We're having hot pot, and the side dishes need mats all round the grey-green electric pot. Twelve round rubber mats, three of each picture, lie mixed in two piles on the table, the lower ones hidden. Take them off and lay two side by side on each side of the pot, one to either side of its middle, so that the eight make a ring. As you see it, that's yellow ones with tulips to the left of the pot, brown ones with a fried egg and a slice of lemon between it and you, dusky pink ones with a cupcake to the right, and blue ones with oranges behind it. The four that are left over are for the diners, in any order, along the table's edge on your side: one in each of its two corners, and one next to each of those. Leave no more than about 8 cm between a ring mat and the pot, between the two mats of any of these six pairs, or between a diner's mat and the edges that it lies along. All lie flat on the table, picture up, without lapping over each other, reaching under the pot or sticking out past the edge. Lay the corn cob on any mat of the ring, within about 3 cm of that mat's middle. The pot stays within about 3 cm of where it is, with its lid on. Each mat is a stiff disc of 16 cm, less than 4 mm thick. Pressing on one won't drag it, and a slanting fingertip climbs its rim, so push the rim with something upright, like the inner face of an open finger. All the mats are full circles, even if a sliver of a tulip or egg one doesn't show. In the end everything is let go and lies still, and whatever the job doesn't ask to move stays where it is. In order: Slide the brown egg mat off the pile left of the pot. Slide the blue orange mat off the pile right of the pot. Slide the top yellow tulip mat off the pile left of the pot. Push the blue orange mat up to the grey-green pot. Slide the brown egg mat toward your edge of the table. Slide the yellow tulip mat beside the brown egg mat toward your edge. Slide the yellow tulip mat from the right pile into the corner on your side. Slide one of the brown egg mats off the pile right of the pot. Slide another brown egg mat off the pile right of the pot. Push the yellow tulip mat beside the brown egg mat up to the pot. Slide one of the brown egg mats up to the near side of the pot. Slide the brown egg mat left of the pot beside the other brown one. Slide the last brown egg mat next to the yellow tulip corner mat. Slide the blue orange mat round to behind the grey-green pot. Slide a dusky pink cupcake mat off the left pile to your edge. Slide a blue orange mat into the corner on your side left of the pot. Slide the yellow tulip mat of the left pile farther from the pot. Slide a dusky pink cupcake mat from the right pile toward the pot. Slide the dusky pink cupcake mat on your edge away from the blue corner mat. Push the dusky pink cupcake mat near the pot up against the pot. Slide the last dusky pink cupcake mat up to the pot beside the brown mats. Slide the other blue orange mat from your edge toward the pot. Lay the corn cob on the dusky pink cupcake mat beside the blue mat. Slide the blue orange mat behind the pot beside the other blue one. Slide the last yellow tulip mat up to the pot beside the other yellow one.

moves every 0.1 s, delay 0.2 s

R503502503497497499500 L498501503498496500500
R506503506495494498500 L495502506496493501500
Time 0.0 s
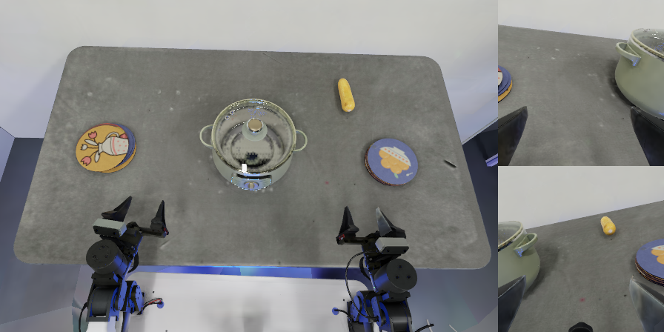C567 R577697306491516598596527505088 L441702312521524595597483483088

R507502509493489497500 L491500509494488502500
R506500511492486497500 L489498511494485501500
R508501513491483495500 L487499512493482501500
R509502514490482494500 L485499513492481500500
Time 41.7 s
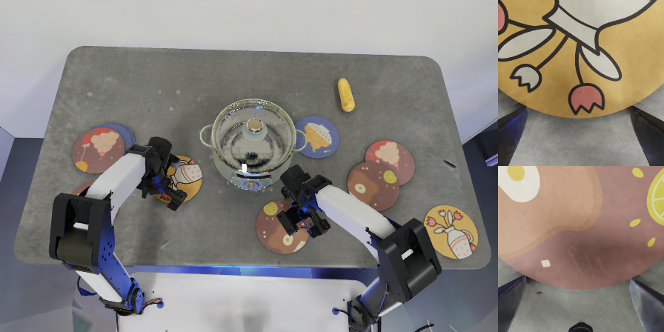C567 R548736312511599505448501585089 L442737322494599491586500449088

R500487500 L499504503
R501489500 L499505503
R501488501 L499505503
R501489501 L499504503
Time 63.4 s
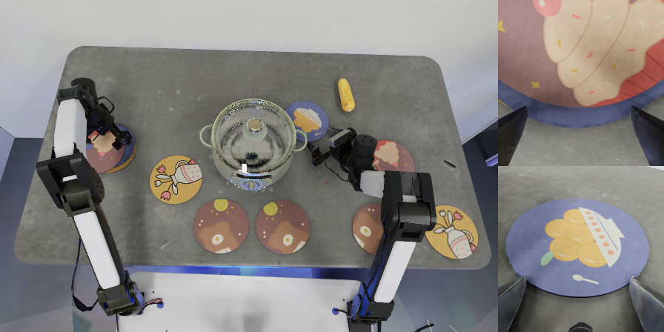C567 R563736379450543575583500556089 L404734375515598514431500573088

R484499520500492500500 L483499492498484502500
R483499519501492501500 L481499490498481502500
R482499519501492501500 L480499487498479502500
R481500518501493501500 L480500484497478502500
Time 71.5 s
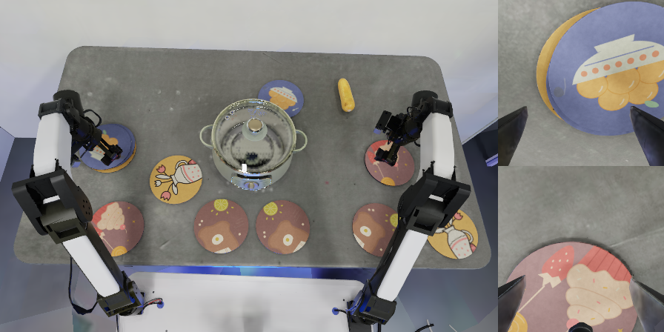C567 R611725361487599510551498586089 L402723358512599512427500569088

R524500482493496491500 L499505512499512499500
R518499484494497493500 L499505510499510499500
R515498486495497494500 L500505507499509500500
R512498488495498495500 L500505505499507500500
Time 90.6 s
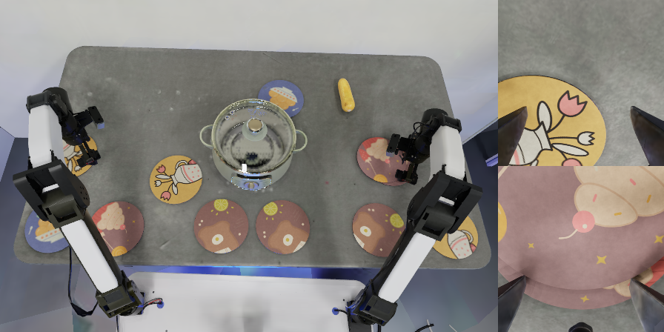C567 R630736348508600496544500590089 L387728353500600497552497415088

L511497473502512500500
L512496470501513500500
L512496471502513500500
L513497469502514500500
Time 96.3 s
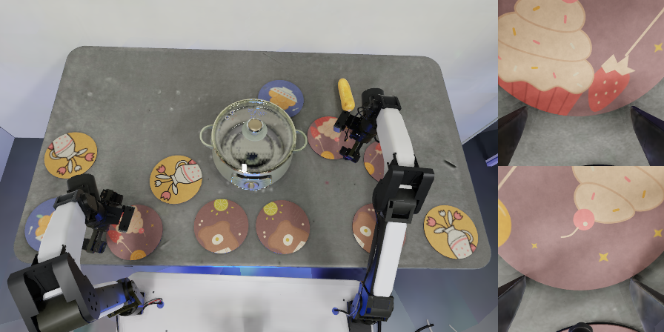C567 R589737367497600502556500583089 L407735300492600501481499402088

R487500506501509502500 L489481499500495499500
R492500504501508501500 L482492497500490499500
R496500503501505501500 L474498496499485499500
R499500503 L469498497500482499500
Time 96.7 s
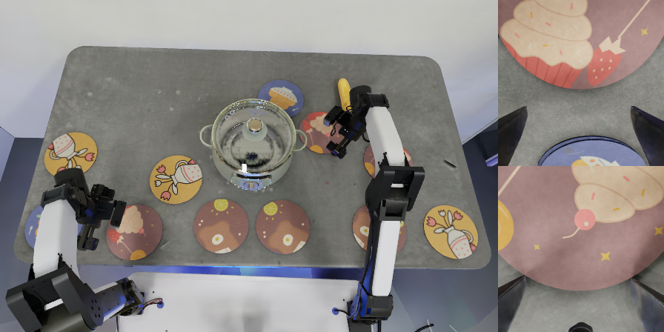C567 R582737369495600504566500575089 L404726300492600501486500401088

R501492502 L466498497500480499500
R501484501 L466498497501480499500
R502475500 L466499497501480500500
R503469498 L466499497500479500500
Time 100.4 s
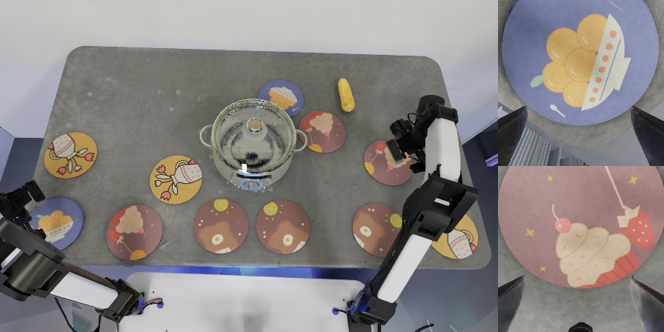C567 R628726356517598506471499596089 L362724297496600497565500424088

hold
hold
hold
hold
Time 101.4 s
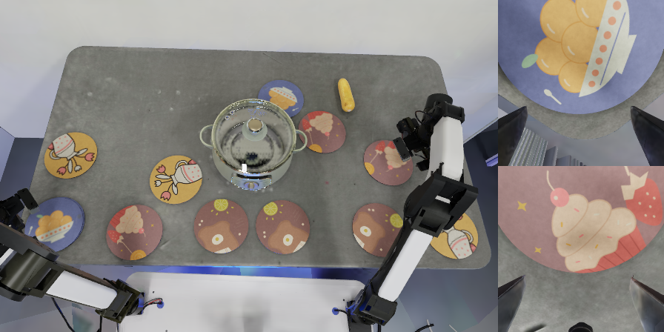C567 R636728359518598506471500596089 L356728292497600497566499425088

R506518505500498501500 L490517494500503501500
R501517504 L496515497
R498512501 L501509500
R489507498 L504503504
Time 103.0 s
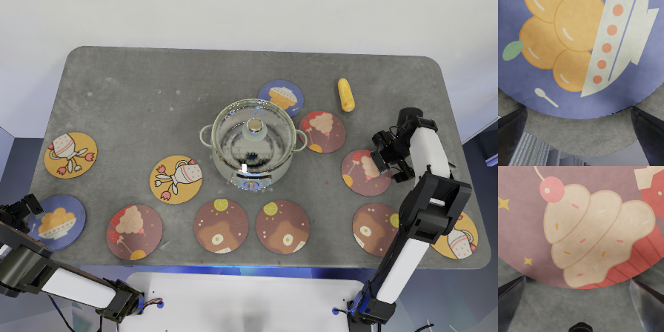C567 R616736351511599503466501594089 L355735292495600496564500424088

R472502491500503503500 L507500505
R469502489501504502500 L508500506
R461502487500504503500 L508500507
R460502488500504502500 L506500505
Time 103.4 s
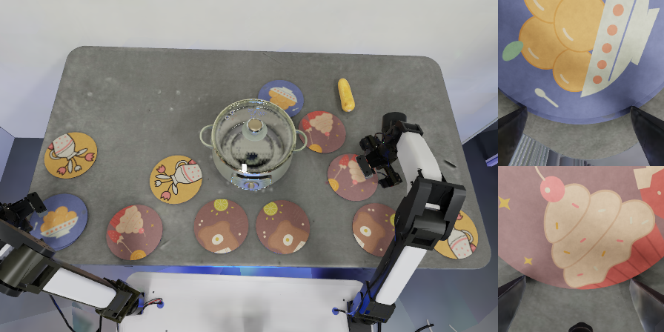C567 R604736347510600502468501595089 L357735293495600495564500423088

R462501488500504502500 L505500503
R468501491500503501500 L504500503
R475502494 L504500503
R487501497 L504500502
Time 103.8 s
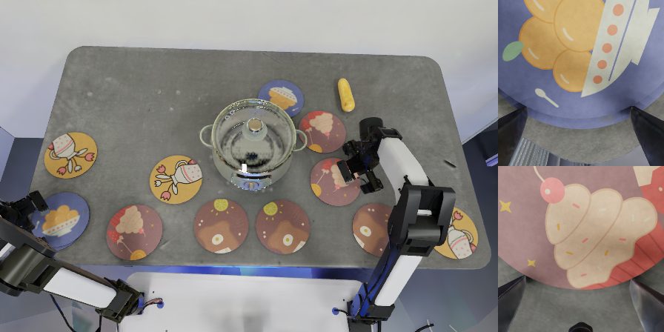C567 R591736343510599502470501596089 L357735294495600495564500423088

R494501499 L502500501
R497493500
R497485500
R499475501
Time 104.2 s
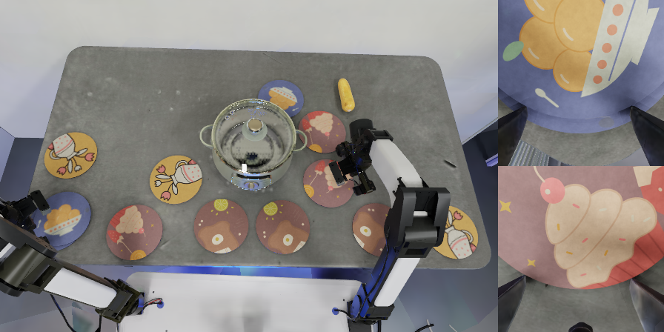C567 R587736342510599502471501596089 L358735295495600496564500423088

R500470501
R500480505500506504500
R499491510499511506500
R499498516498516507500
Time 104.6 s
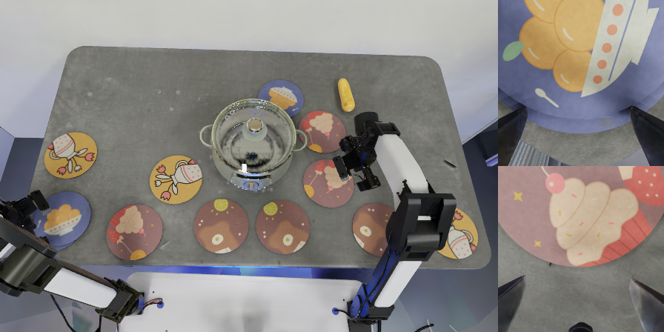C567 R587727343510599502473500596089 L358735295495600496564500423088

R498500518497518508500
R498499520498520509500
R498499520499521510500
R498498520499521510500
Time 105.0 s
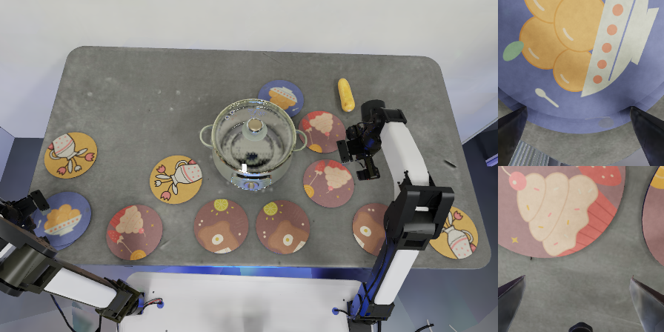C567 R588725350503600500491500600089 L358735295496600496564500423088

R497498520499521510500
R497499520500521510500
R497499521501522510500
R498499522501522510500
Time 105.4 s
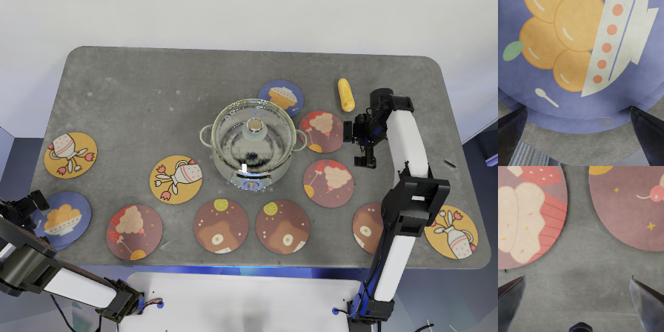C567 R589724358493600502516500599089 L358735295496600496564500423088

R497499522502521510500
R497499522502521510500
R497499523503521510500
R498499523503521509500
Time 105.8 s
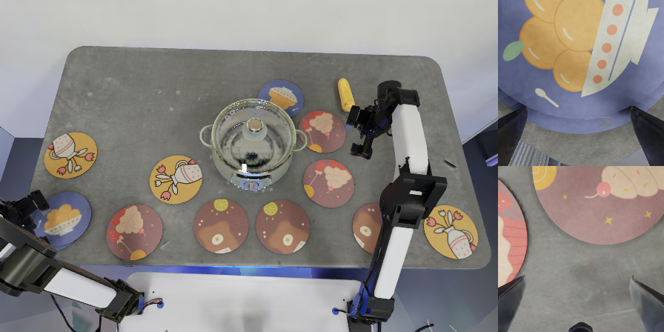C567 R589723366484598508542499591089 L358735295496600496564500423088

R499499524504521509500
R498498526505521508500
R498498527506522508500
R498498527507522508500
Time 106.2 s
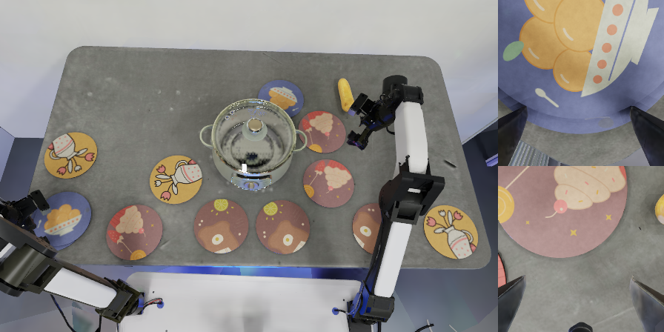C567 R590722374479596517563501577089 L358735295496600496564500423088

R499498528507521508500
R499497528508521507500
R499496529509521506500
R499496529509521505500
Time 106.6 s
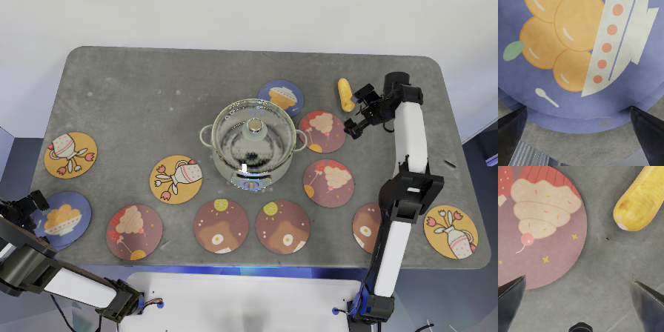C567 R590721382478593529581501558089 L358735295496600496564500423088

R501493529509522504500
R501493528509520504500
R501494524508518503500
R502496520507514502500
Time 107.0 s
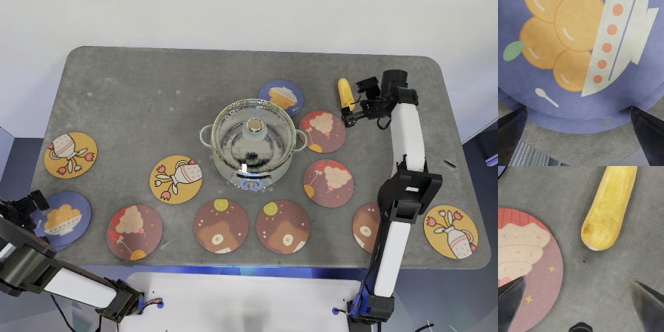C567 R591721391483589542594501535089 L358735295496600496564500423088

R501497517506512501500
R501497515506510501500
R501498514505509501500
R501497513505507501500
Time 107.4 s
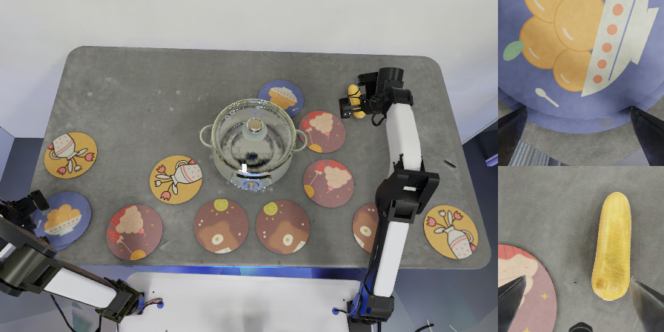C567 R591720397490586550598501519089 L358735295496600496564500423088

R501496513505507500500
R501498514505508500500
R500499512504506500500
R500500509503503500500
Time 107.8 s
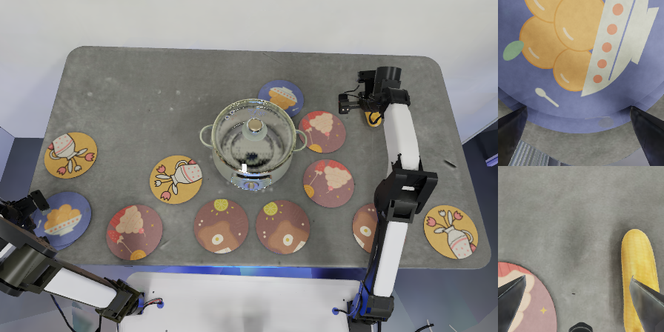C567 R592719400494584554599501511089 L358735295496600496564500423088

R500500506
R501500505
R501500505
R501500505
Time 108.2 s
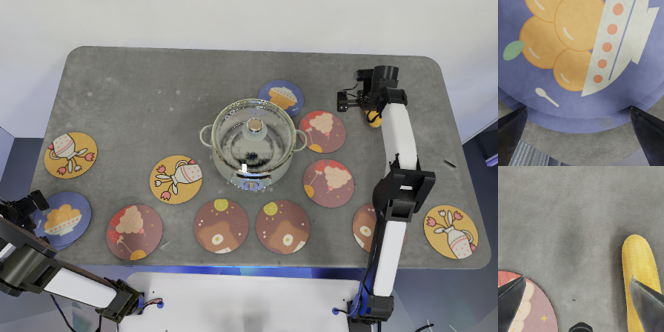C567 R591719401495583555600500508089 L358735295495600496564500423088

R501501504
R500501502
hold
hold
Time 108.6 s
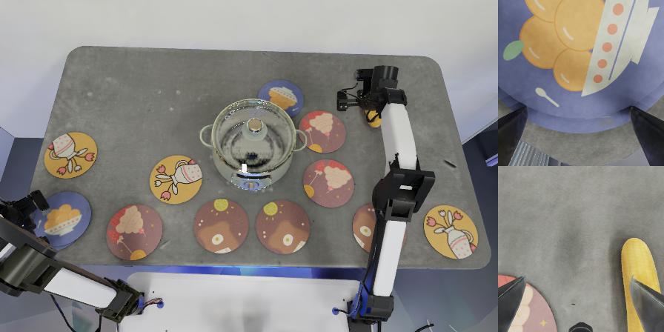C567 R591719402496583556600500508089 L358735295495600496564500423088

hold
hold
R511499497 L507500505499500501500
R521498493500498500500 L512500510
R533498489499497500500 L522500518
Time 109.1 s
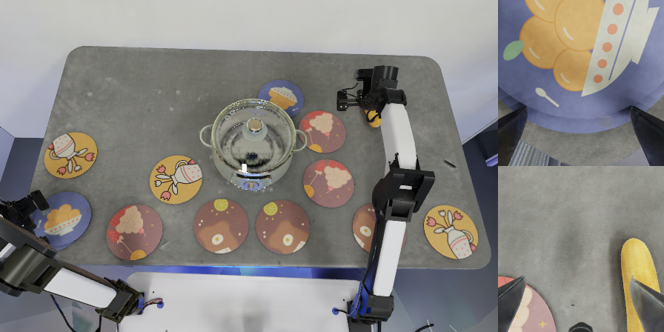C567 R592719402496583556600500507089 L358735295495600496564500423088

R536496488500496500500 L527500520500499500500
R523498490500496501500 L522500516
R517505492500496501500 L522500516
R516510493500495501500 L526500519499497500500
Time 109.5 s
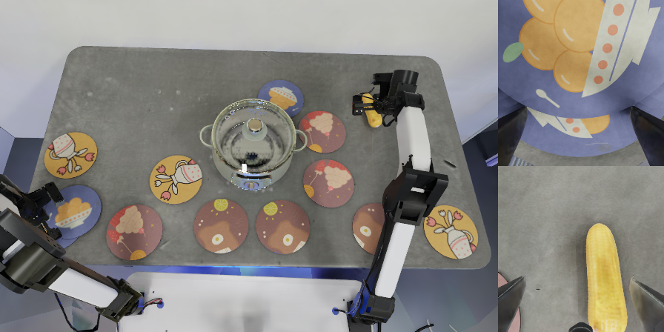C567 R605720398496583556600500508089 L366735301493600494563500422088

R516511493500495500500 L528500521
R512518502500497500494 L527500520500496500500
R502527510500497500494 L527500520500495500500
R496523509 L520500515501496499500
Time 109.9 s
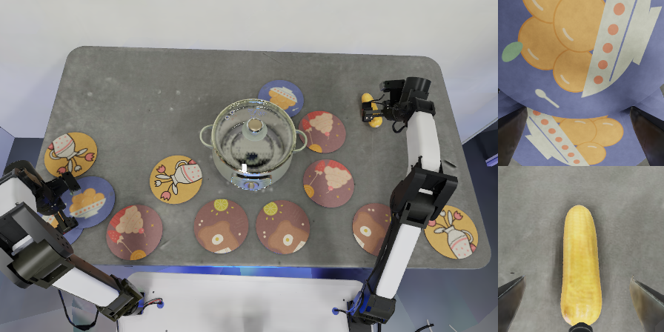C567 R612724395494583555599500511088 L374735308492599493564500423088

R495518507500498501492 L514500510501497499500
R496511511501498501494 L512500510500497499500
R497508508501499501488 L512502511
R496506500499499501488 L508504507
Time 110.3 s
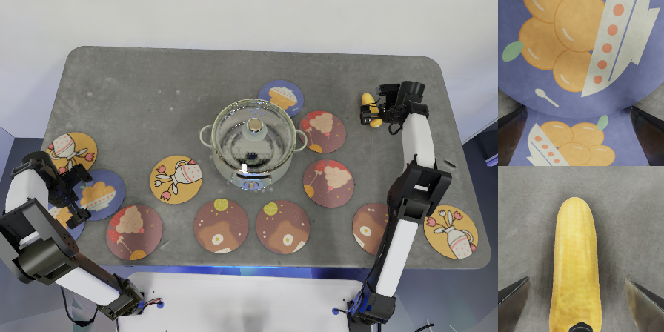C567 R612732399493583555599500512078 L381735313491599493566500425088

R497501499500499501488 L507504506501498499500
R498500499500499501488 L508503507
R498500499500499501488 L513503512502498498500
R498500499500499501488 L515502515501497498500
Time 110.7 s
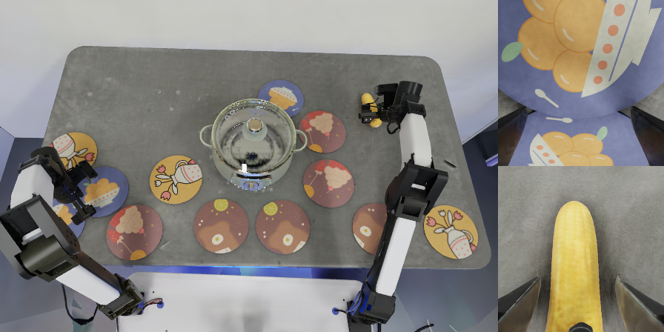C567 R612734400493583555599500513061 L383736315490599492568500426088

R498499499500499501488 L521502525501496497500
R499499500500499501488 L523501529501494498500
R500498500500500500488 L518501519501495498500
R500495500500500500488 L517501519501494498500
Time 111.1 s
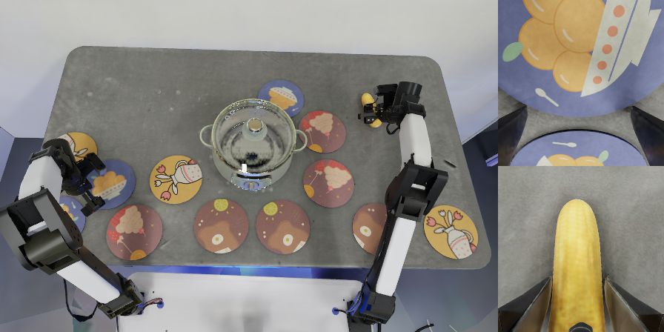C567 R611734400492583555599501513043 L389736322491599492570501428088

R499491500500500500488 L519501525501493498500
R499488500500500500488 L524502532501493498500
R497484499500500500494 L523501532502493497500
R495481498500500500494 L522501531502492497500
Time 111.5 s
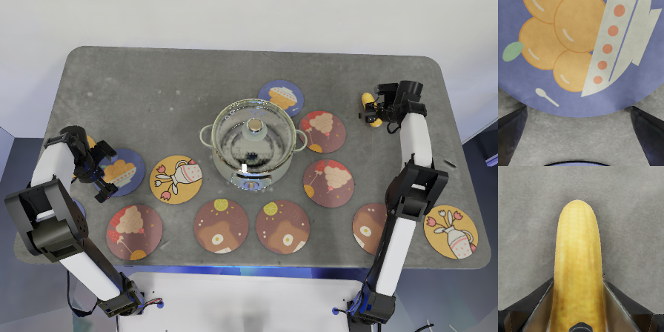C567 R611732400492583554599501513037 L395736331492599493574501433088

R493479497501500500494 L523501533502492497500
R496485498501500499504 L516502520501495498500
R495487498 L516502519501496498500
R495488496 L517501525501495498500
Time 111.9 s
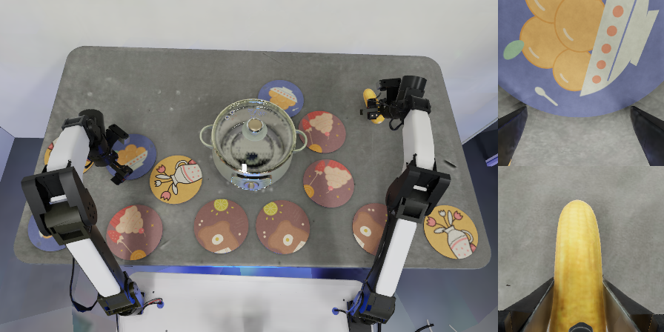C567 R609726399491583555599501514037 L404736343494600494579501438088

R493484496 L523502533503496497500
R495487499 L517502520502497497500
R498494500 L516502520501498497500
L518501526501499497500
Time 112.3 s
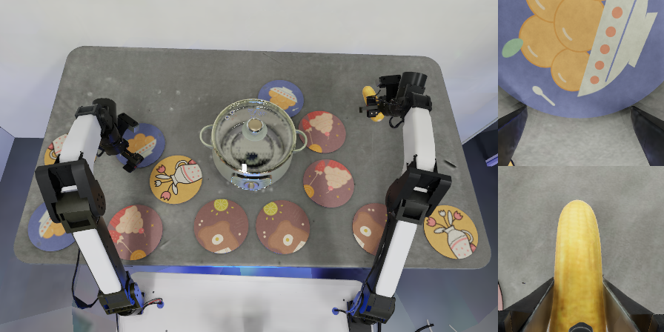C567 R607721398491583555599501515037 L410736353496600497581501441088

L523502530503500497500
L524502528503501496500
L523502529503502496500
L518503522502502497500
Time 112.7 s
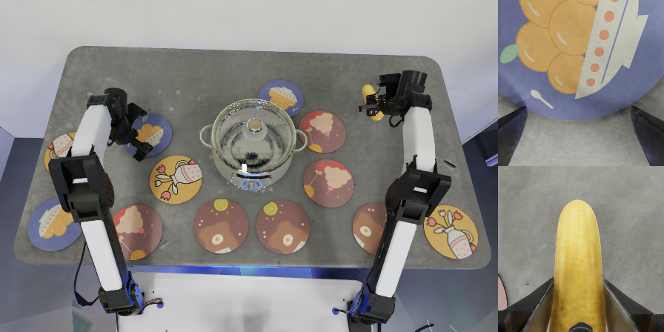C567 R606720398491583555599501514037 L417736362498600499581501442088

L514503515501502498500
L508503509
L504503504
L502495500
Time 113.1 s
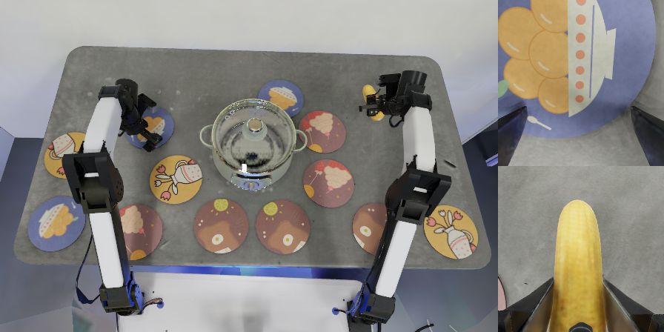C567 R607720398492583555599500514037 L423736370500600502579501439088

L501487499
L500478498
L499471497
L498481498504502496500
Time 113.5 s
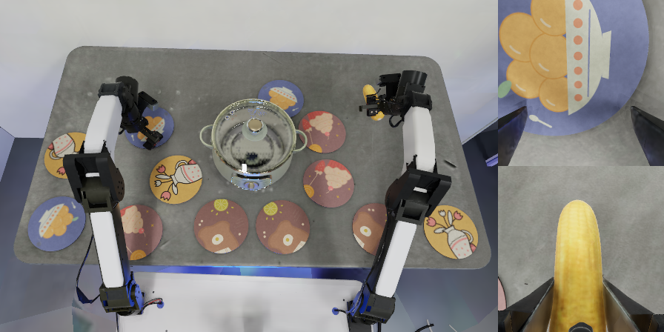C567 R607720398492583555599500514037 L423733370501600501579500439088

L497494499509504493500
L495503502513505489500
L495504506517507488500
L494502507518508487500
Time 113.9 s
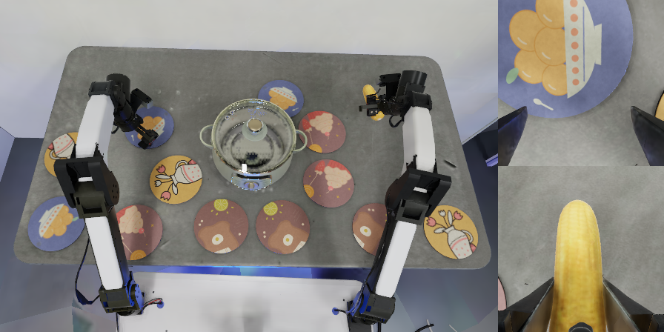C567 R607720398492583555599500514037 L422728368507600506578499437088

L494501508519508486500
L495501507519508485500
L495500506518509485500
L496499506518509485500
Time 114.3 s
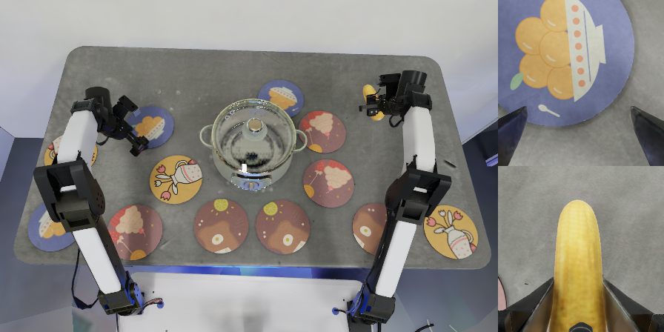C567 R607720398492583555599500514037 L419731369525594524573498431088

L496499506518509485500
L497499506517508485500
L498500506517508484500
L500504505515508483500
